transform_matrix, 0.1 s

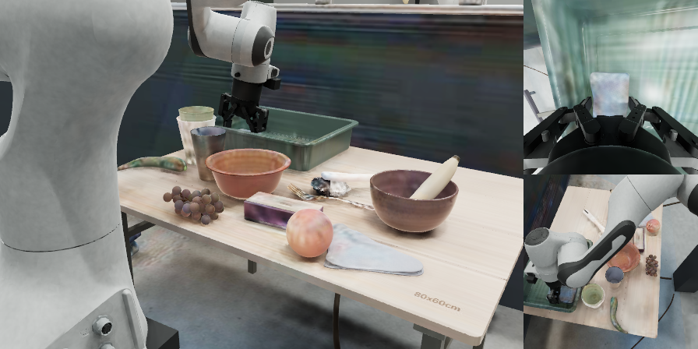R 732 263 31, 1 20 -98, -10 -97 -20, 74. Camera -266 -377 363, 81 47 -35, 50 -87 0
matrix: 0.995 -0.103 0.013 0.732 -0.103 -0.973 0.204 0.263 -0.009 -0.204 -0.979 0.031; gripper: 0.074

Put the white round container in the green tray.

matrix: 0.994 -0.107 0.013 0.732 -0.108 -0.973 0.204 0.258 -0.009 -0.204 -0.979 0.052
